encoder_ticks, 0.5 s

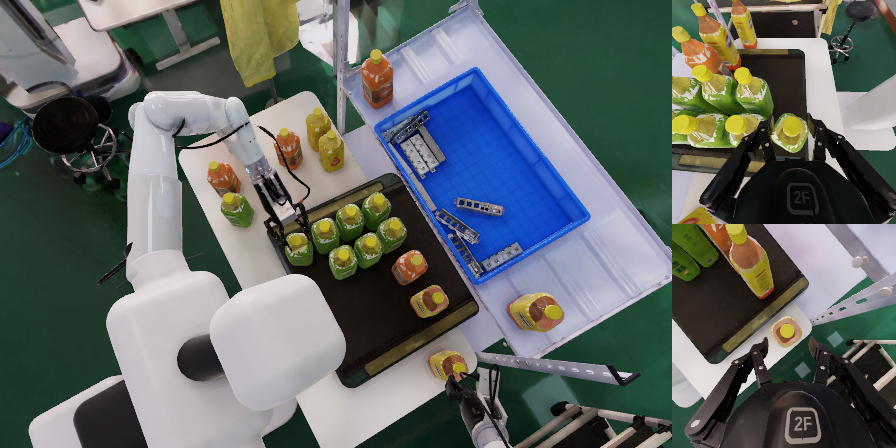R joints 130 -54 -177 45 -163 57 177, 503 -320 263, 26 34 -91, 79 -61 0, 65. L joints -122 23 149 -68 10 65 39, 268 221 251, 6 -72 -69, -100 -9 0, 54. Camera 235 -75 1446, 13 24 -96, 89 -46 0
3529,1431,33,2561,189,2700,4057,65,655,2306,3744,1279,2162,2790,2487,54

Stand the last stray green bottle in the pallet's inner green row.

3529,1431,33,2561,190,2700,4057,66,354,2122,3826,1268,2377,2914,2335,66
